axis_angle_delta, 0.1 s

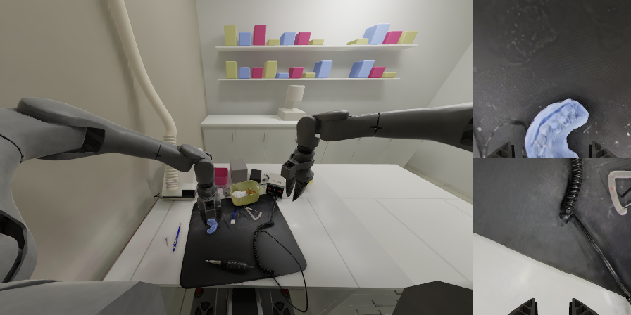R 325 -228 179, 0 0 -100, 85 53 0, 23. L 290 149 46, 0 0 -100, -27 96 0, 55. Base. Camera -118 26 646, 86 0 -50, 0 -100 0

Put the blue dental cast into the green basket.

right position: 0.0 0.0 0.0; rotation: -0.01 -0.60 0.80 0.1; gripper: 2.3
left position: 0.0 0.0 -1.9; rotation: 0.65 -0.39 0.65 0.1; gripper: 5.6
base: 0.0 0.0 0.0
